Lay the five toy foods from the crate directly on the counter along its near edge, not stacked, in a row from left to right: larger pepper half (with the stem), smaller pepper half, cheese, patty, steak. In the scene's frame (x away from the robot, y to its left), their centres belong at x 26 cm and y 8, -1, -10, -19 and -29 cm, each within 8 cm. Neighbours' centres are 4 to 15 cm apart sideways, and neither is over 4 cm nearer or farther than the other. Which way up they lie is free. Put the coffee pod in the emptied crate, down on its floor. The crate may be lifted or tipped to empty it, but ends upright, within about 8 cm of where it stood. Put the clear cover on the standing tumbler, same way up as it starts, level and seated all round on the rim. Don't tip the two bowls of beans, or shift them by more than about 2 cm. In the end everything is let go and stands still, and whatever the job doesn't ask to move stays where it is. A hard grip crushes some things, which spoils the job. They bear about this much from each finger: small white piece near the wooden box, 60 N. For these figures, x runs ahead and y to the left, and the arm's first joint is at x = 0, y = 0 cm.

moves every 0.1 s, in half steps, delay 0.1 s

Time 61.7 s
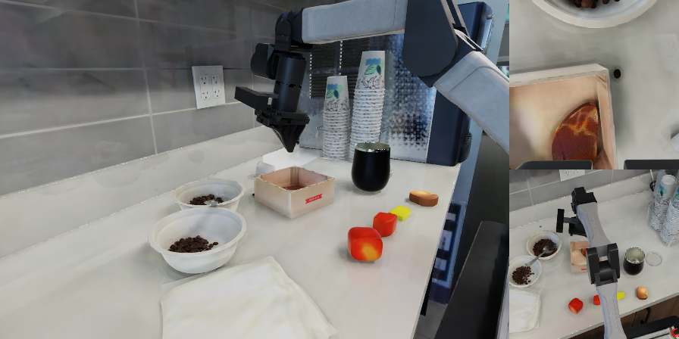C518 R516547410480598508452483586000

R503508500
hold
hold
hold
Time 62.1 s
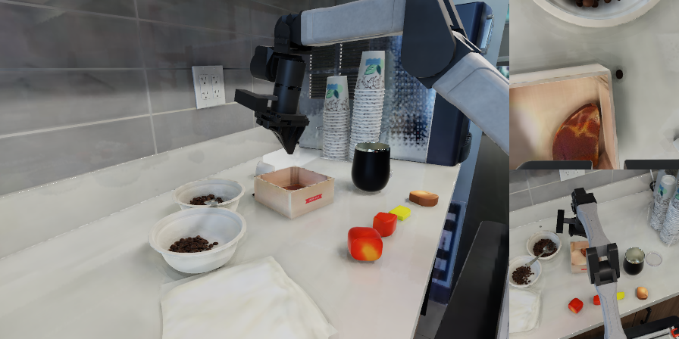C518 R516548410481598508452484586000

R502526504495502496500
R500552510492502491500
R507576510488504486500
R512580511488506486500
R512566507488506489500
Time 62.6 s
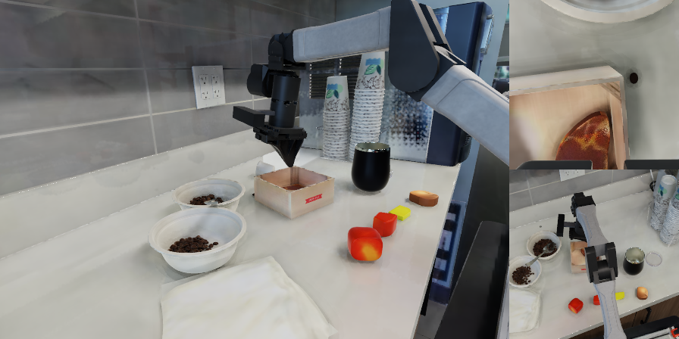C518 R516559410487599501452493587000

R509550504493504492500
R505538506495504496500
R508536503494502495500
R509540502494502495500
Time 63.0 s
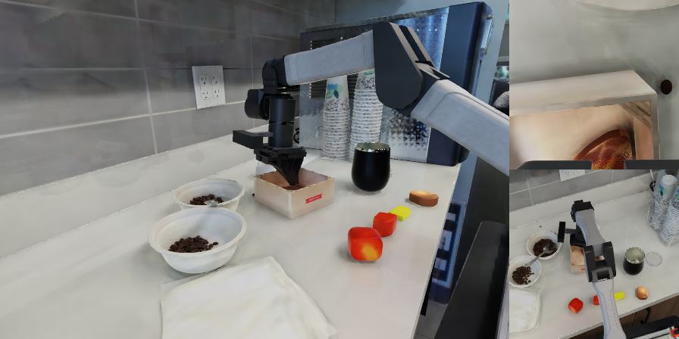C518 R517569409493600495452501588000

R506540502494502495500
R509534502494502495500
R508534503495502496500
R517522487494502495500
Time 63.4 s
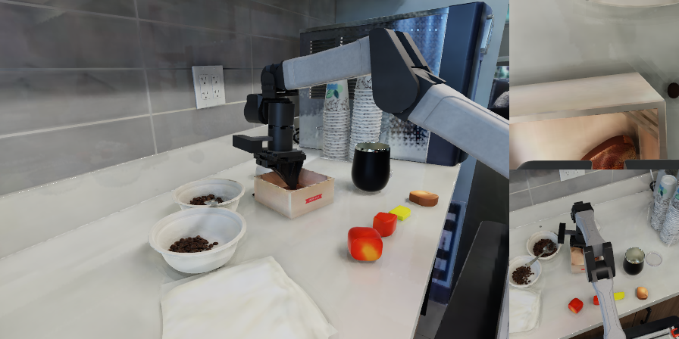C518 R518570408494600494452503588000

R526510475492500494500
R530514463492500494500
R533516455492500494500
R533518455494502495500
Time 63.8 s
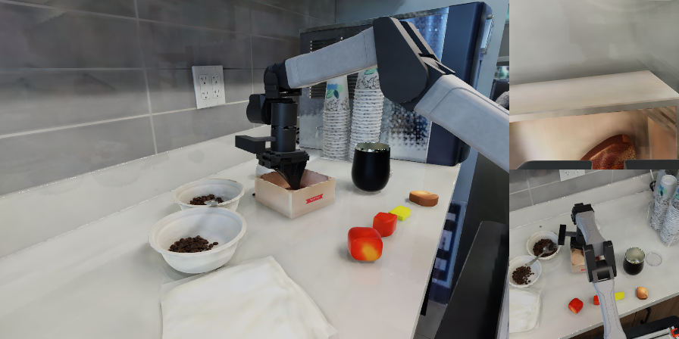C518 R520570406494600494452503588000

R535520456494502495500
R526528462492502494500
R518534469492502494500
R510522483495502496500
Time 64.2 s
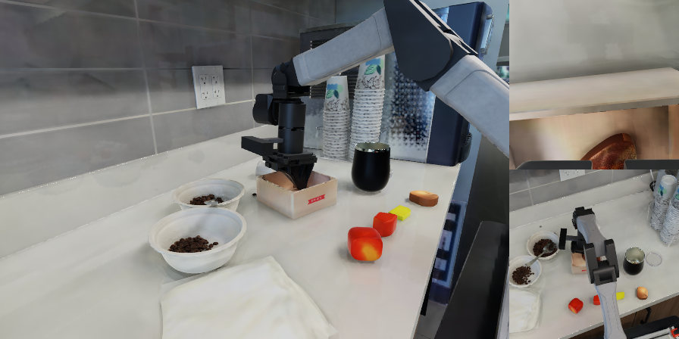C518 R523570403494600495452501588000

R506510492497502500500
R499490504500502503500
R494470515505502506500
R493436520512502511514
R492402524517502517514
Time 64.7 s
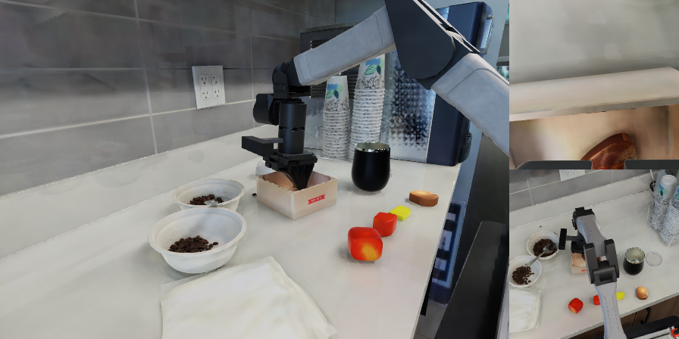C518 R522570403493600496453501588001

R491388526520502520540
R487376528525502523540
R487394528525500521540
R489420524518500516519
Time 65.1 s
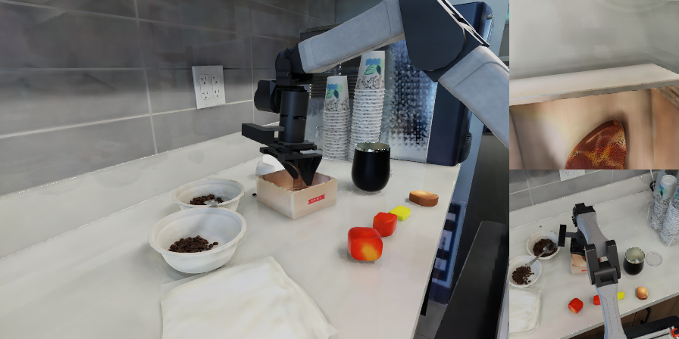C518 R522562404489599500453495588056

R495446521514500511500
R496454519513500509500
R496456519513500509500
R497456518511500508500
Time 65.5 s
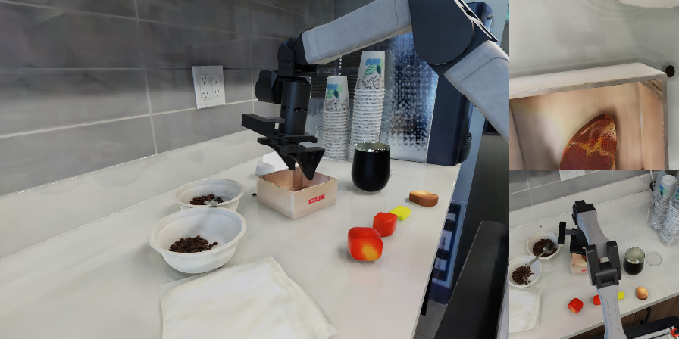C518 R521559404487599502453492588066

R498456516511500508500
R498456516511502508500
R499462514510502507500
R502478511505502504500
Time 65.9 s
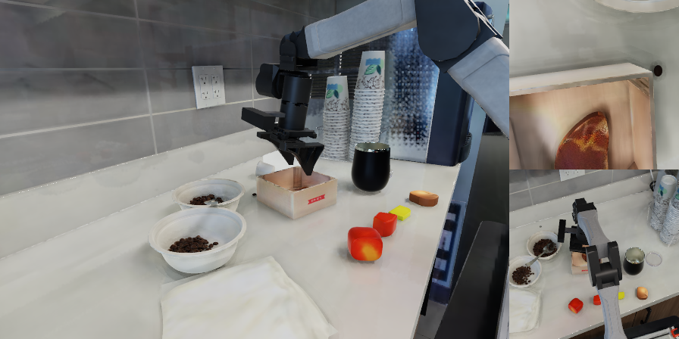C518 R521556405484599505453488588066

R502496507
R502504504
R500506500
R500506500
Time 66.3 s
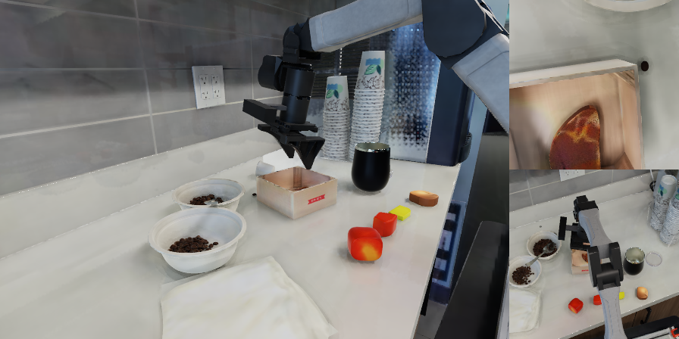C518 R521553406482598507454486588066

R500506500
R500508500
R501508498
R502512497
R502512497
